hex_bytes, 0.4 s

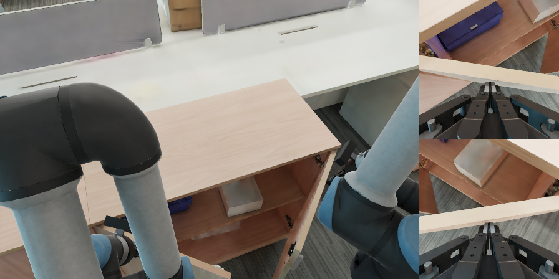R 420 886 562, -30 93 23, 60 -1 80, 1. L -221 883 327, 8 93 37, 98 1 -21, 1. Camera 1263, 0 76 65, 100 0 0

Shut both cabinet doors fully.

8F07B18647A28028E9FFE8ED84B86484B7FF70BFFF
